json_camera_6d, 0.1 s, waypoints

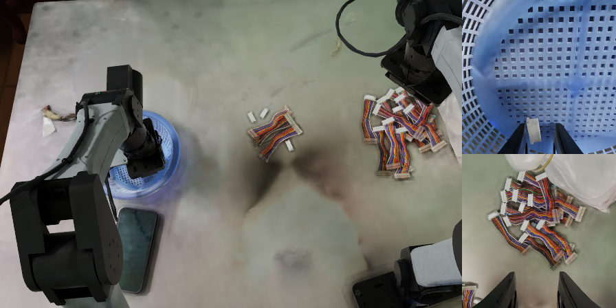R 293 -105 727, 28 19 94, 69 65 -33, 31. L -154 17 916, 11 34 93, -30 -88 36, 21. Camera 864, -11 -35 -93
{"right": {"position": [0.293, -0.105, 0.727], "rotation": [0.670, -0.740, -0.054, 0.687, 0.646, -0.333], "gripper": 0.031}, "left": {"position": [-0.154, 0.017, 0.916], "rotation": [-0.947, 0.321, -0.006, -0.301, -0.883, 0.360], "gripper": 0.021}}

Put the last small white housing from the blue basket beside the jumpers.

{"right": {"position": [0.293, -0.106, 0.727], "rotation": [0.677, -0.734, -0.051, 0.682, 0.651, -0.333], "gripper": 0.032}, "left": {"position": [-0.152, 0.028, 0.927], "rotation": [-0.947, 0.322, -0.012, -0.302, -0.873, 0.383], "gripper": 0.017}}
